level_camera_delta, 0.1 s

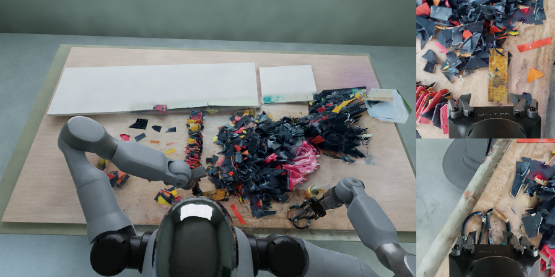R 485 1170 199, -29 95 -12, -45 -2 89, 49. L -6 1127 306, 31 95 7, 24 -1 -97, 77. Camera 1230, 2 89 46, 100 -2 0

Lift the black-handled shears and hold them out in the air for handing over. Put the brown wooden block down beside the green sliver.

R503507498498497498499 L542530490499505508497
